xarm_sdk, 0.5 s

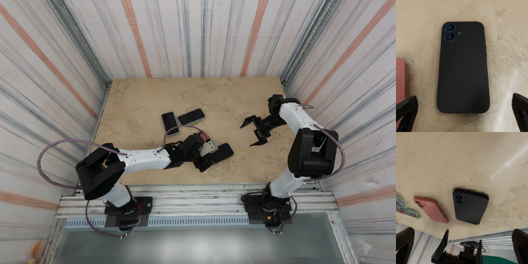R 286 -237 108, -2 55 -84, -87 -42 -25, 92. L 207 -48 66, 29 -61 -74, -90 -44 2, 93. Camera -114 -2 849, 50 0 -87, -1 -100 0
right.set_servo_cartesian([285.7, -237.3, 108.0, -163.3, 29.3, -56.0])
right.set_gripper_position(839)
left.set_servo_cartesian([207.5, -48.1, 65.6, 178.7, -42.5, -62.8])
left.set_gripper_position(847)

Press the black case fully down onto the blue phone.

right.set_servo_cartesian([283.7, -241.3, 106.8, -164.7, 30.1, -56.5])
right.set_gripper_position(847)
left.set_servo_cartesian([219.8, -71.2, 108.8, 179.7, -52.5, -64.0])
left.set_gripper_position(850)
